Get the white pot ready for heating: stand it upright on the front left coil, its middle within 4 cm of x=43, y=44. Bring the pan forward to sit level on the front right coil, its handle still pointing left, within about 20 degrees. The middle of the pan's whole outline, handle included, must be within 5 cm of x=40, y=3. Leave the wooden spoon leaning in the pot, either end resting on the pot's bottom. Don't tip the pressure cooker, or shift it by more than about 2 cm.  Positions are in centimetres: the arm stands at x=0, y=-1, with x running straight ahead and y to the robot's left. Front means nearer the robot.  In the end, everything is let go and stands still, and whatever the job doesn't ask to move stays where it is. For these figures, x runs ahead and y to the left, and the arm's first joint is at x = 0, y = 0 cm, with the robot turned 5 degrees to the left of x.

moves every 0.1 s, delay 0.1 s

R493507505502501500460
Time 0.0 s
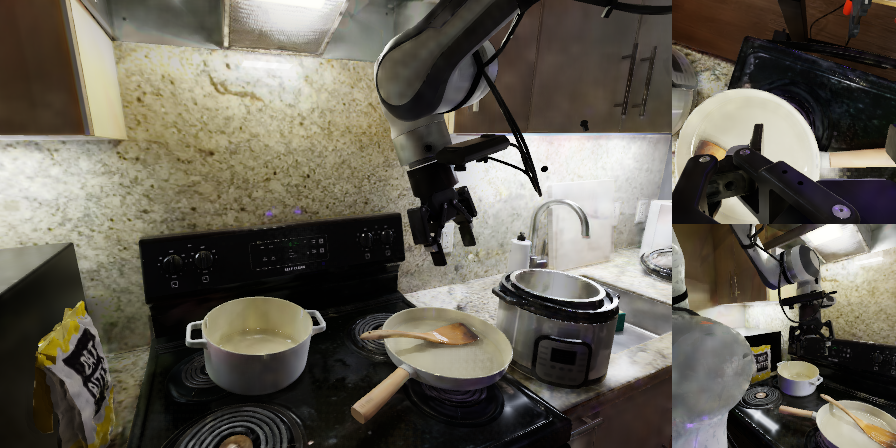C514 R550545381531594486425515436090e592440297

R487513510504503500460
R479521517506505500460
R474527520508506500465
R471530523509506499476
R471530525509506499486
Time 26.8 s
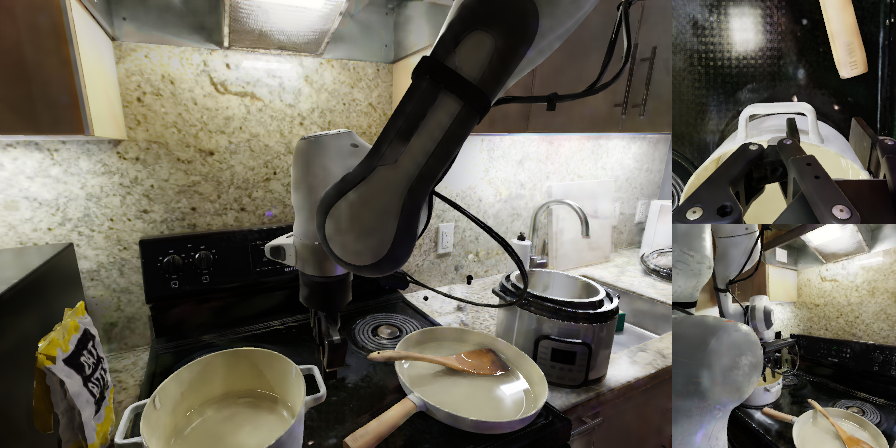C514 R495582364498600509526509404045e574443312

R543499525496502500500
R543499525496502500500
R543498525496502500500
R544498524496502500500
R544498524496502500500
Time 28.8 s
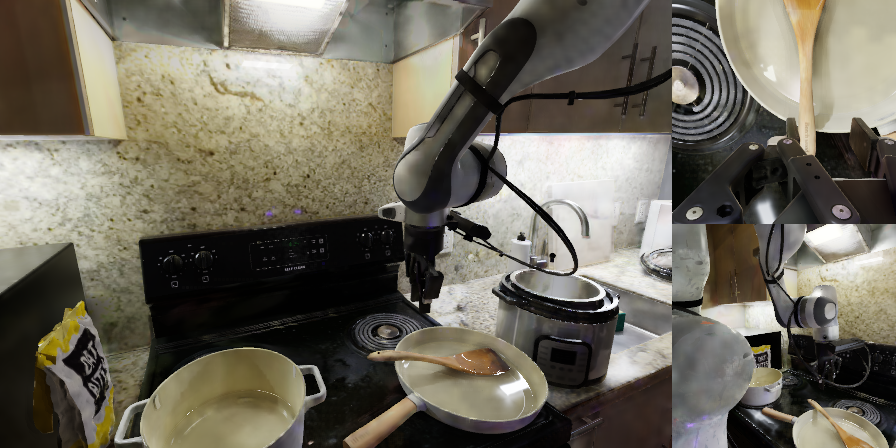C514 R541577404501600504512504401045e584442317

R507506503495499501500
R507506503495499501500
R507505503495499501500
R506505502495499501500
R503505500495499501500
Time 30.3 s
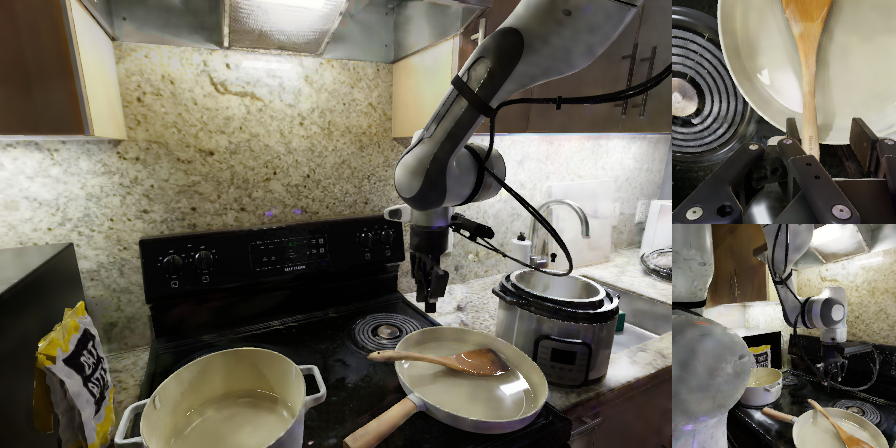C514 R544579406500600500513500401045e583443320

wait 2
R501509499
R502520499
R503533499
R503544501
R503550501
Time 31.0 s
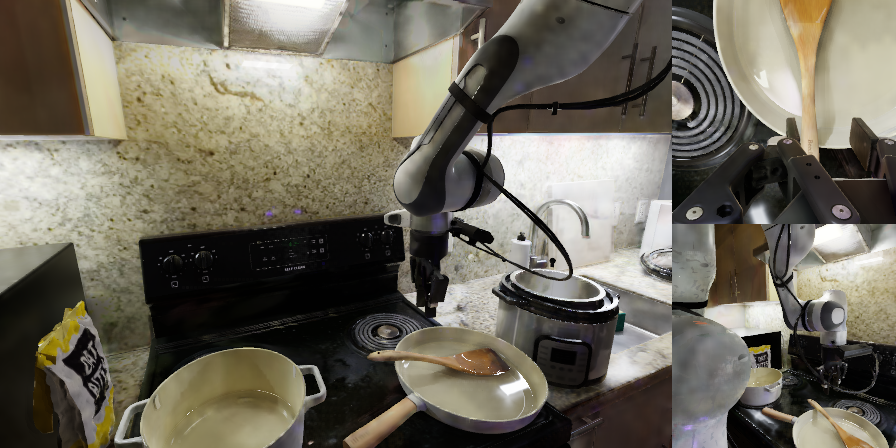C514 R544583406501600499513499401045e582444323

R503553500
R503551500
R502547500
R501536500
R500530501
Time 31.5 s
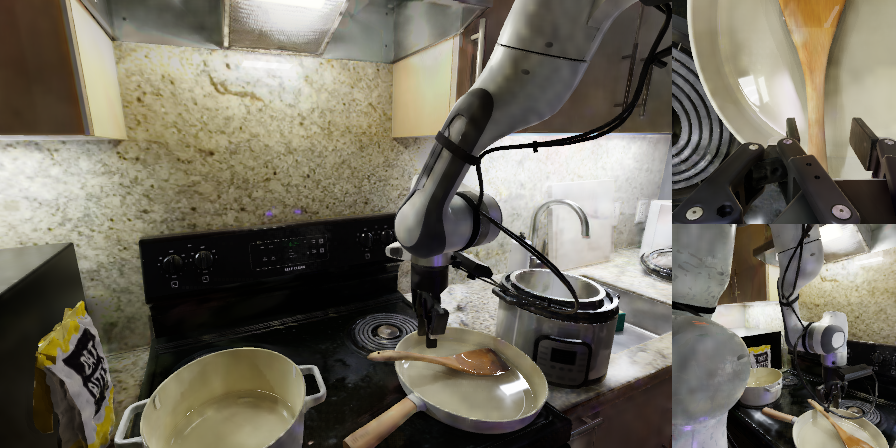C514 R546600406501600498512498401045e577449335

R499524502
R498520503
R498518504
R498515504
R498513504
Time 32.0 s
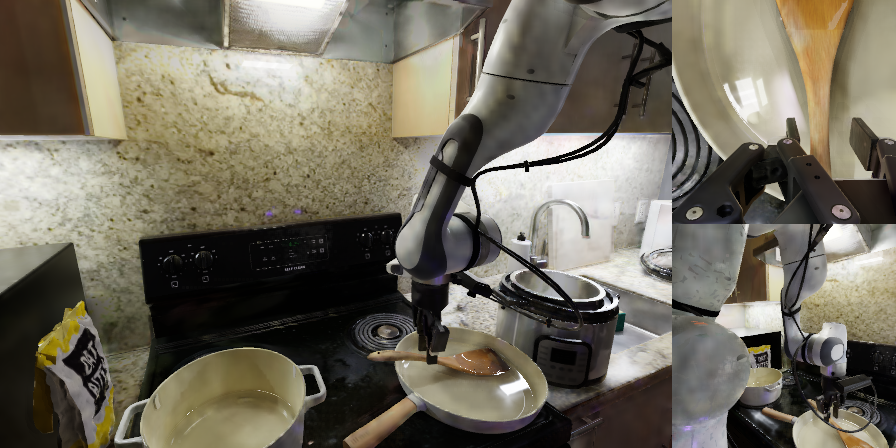C514 R546608405501600498512498401045e574453341

R498512503
R498512503
R498512503
R498510503
R498508503
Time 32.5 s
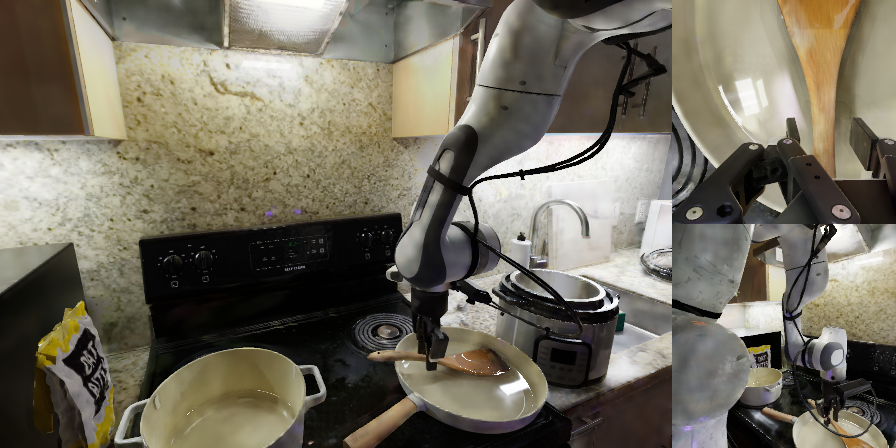C514 R546612405501600498512498401045e573455343

R498505503
R498503503
R498502503
R499502503
R499502502
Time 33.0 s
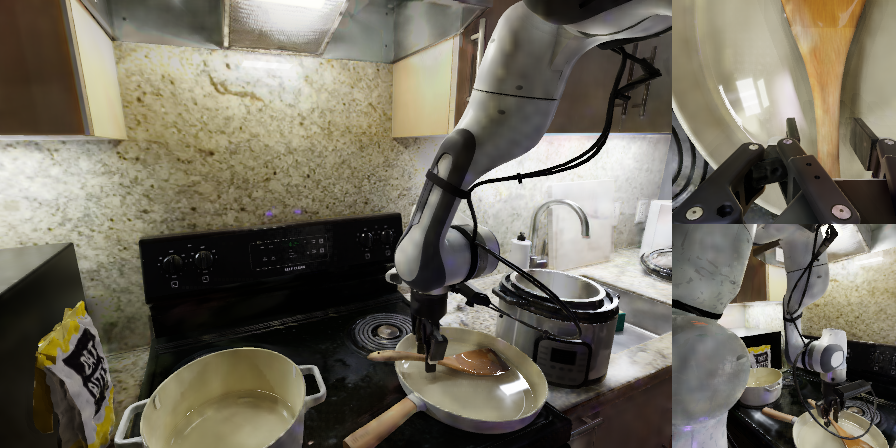C514 R546613406501600499512499401045e573456344

hold
hold
hold
hold
hold
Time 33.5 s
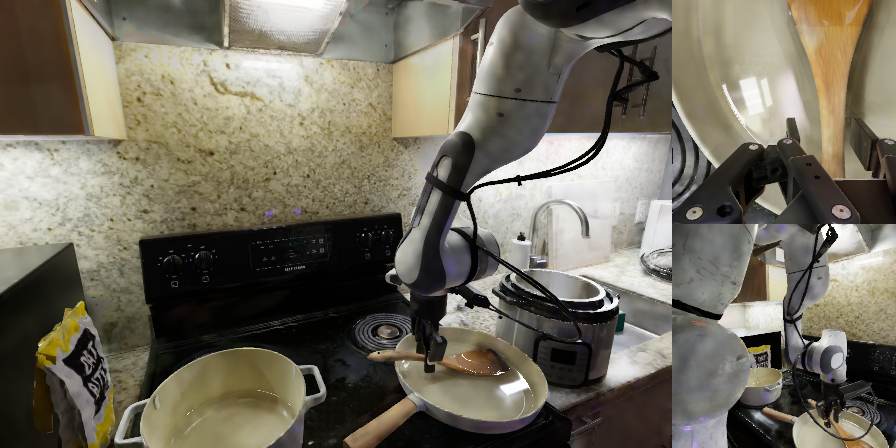C514 R545614406500600500513500401045e572456345

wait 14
R500499499500500500460
R500499499500500500460
R500499499500500500460
R500499499500500500470
R500499500500500500481
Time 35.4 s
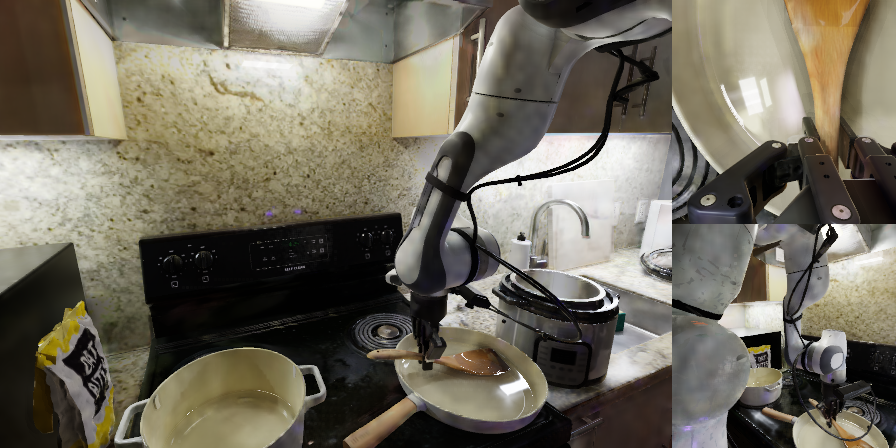C514 R546614406500600500513500401019e572456345

R500499500500500500483
R500499500500500500483
R500499500500500500483
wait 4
R497488498
R494478497
R490465495
R487456493
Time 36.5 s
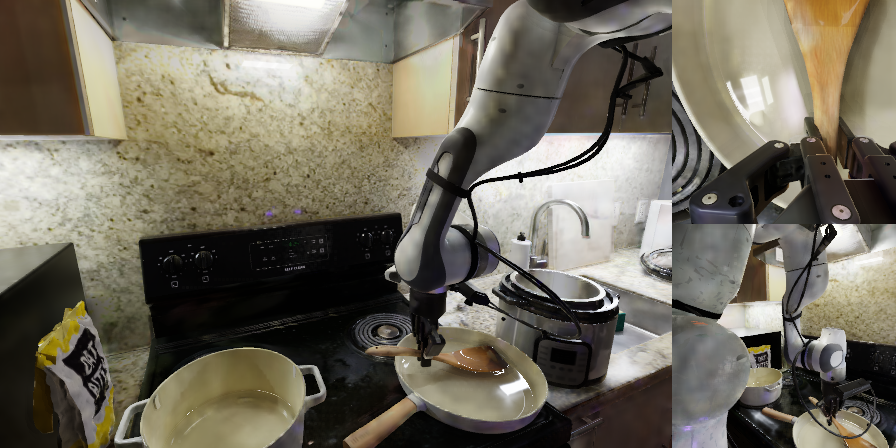C514 R545611406500600501513501401018e573455343

R484451491
R482451489
R478454487
R475457486499503499490
R471463485499505499490
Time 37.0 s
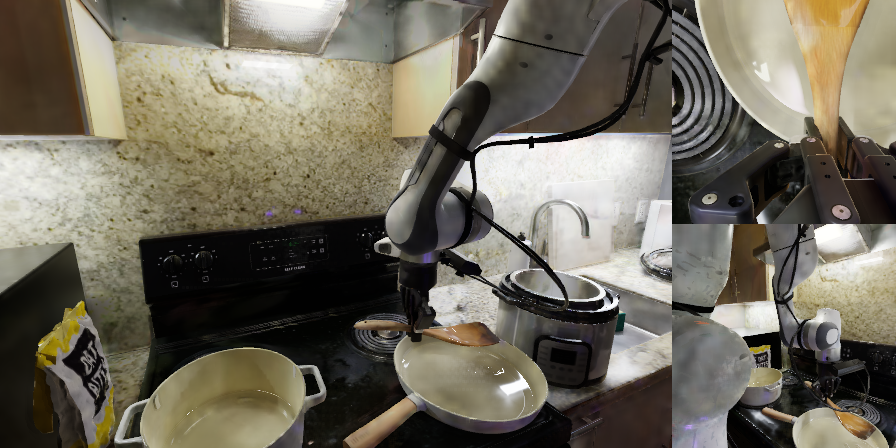C514 R538595404499600501515501401018e577448331

R467467486499508500490
R462474486499510500490
R459478488499511500490
R455484489499512500490
R453488490499512501490
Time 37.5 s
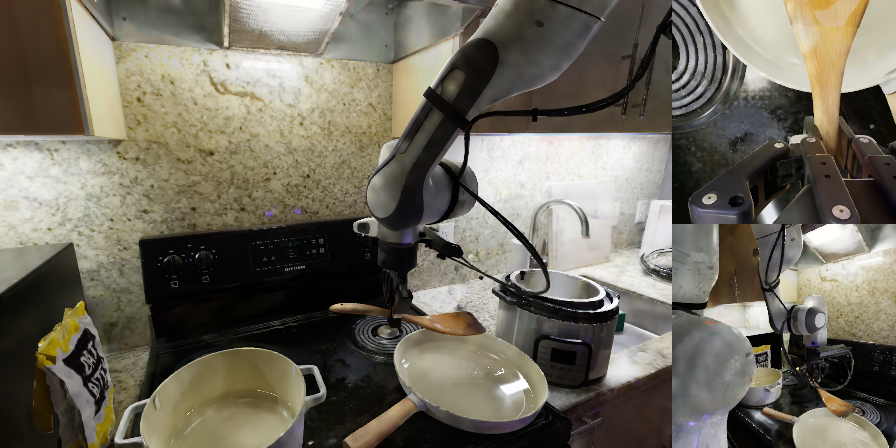C514 R525584398498600501508501400018e578444322

R452491491499512501490
R451493491499512501490
R451495492499512500490
R449497492499513500490
R449499493498512500490
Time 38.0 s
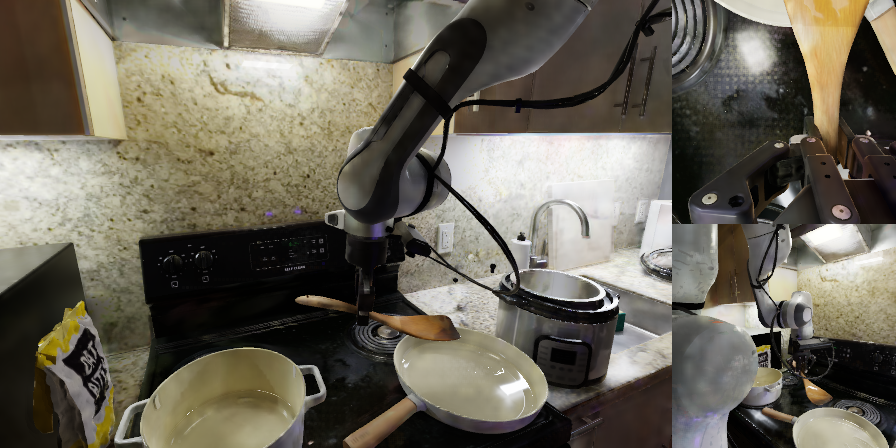C514 R509579392495600502496502400018e575444320

R448501494498512500490
R448501495498512500490
R448502496499512499490
R448502495499512499490
R448502495499512499490
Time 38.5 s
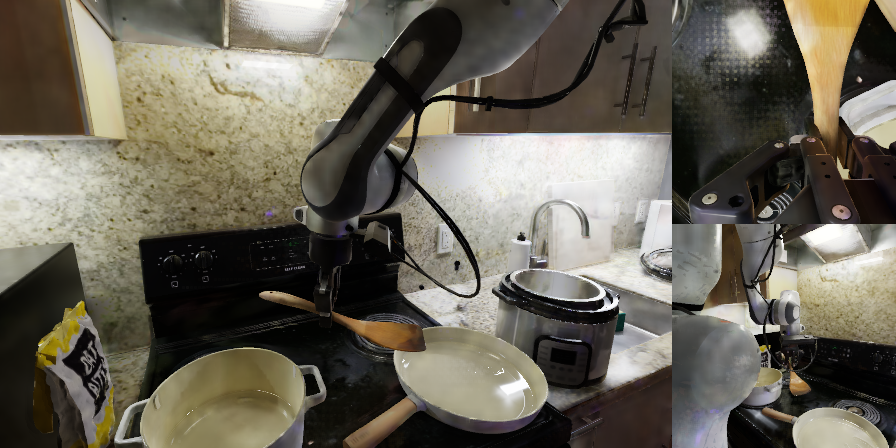C514 R491576387492600502484501401018e571446321

R449502496500511499490
R449502497500511498490
R450503498500511498490
R449503498500511498490
R449504498501511498490
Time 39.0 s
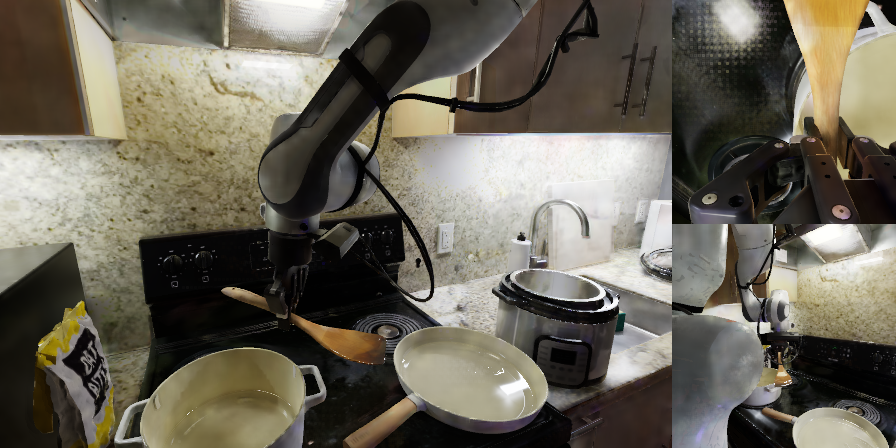C514 R474574381489599502472499404018e565448323

R449505498501511498490
R449505498501512498490
R449505498501512498490
R448505499501512498490
R449505499501511497490
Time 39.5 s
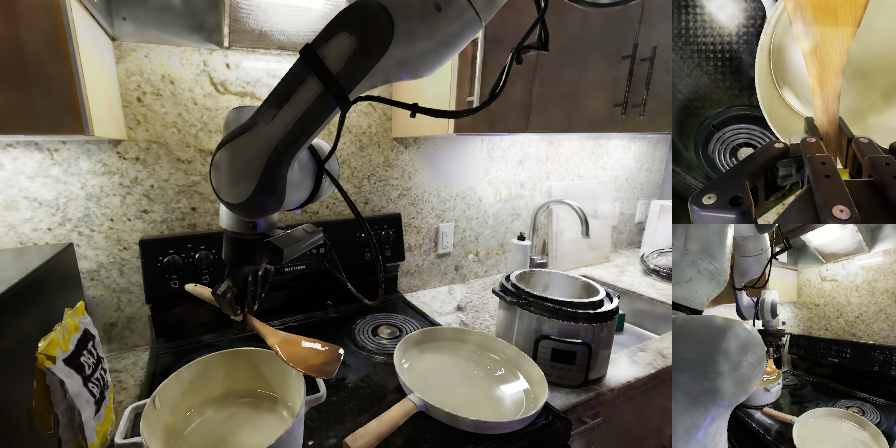C514 R456571376487599503461498408018e558452325

R462508503501509497490
R466509505501508497490
R470509507502508497490
R472509507502508497490
R476509507502507497490
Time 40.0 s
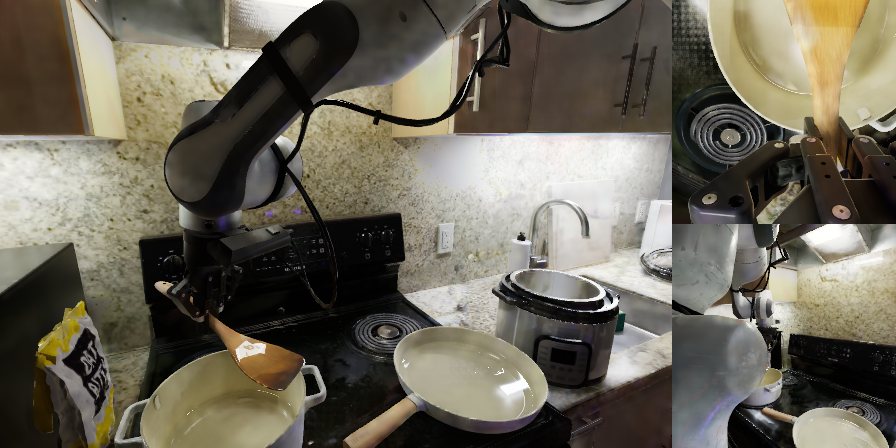C514 R443570372486599503454496411018e551456326

R479510507502506496490
R483510508503506496490
R485510509503505496490
R486511510503505496490
R488511510503505496490
